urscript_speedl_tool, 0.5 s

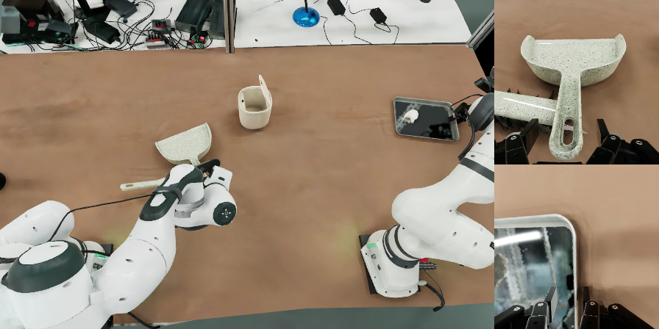R 906 1112 745, -43 90 6, 89 43 -12, 34. L -157 1062 455, -31 70 64, 90 0 43, 67. Camera 1133, 1 90 43, 100 -1 0

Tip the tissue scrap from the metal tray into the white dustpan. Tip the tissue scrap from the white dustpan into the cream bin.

speedl(in_tool([-0.001, 0.013, 0.003, 0.00, 0.00, 0.00]), a=5) # right
rq_move(255) # right
speedl(in_tool([-0.004, 0.000, 0.001, -0.01, -0.02, -0.01]), a=5) # left
rq_move(211) # left
